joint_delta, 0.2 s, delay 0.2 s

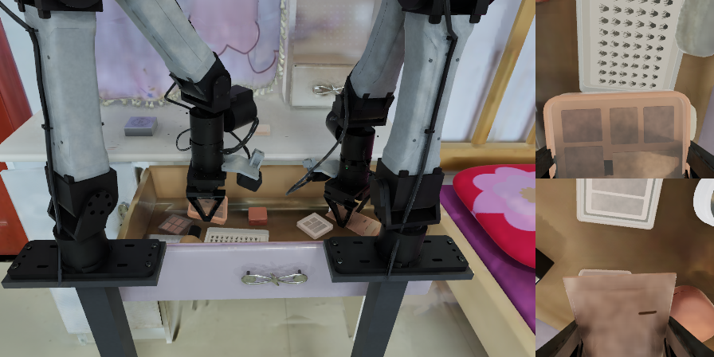R joints 8 95 28 -24 2 -37, 186 -210 -68, -2 -4 -100, 71 -70 1, 50. L joints -42 97 43 -36 -2 47, 182 72 -31, 2 4 -100, -100 0 -2, 73. Camera -411 -3 413, 84 -5 -55, -5 -100 3

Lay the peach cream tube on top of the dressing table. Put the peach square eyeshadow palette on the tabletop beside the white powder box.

R453473654303518358490 L660369577323512458489
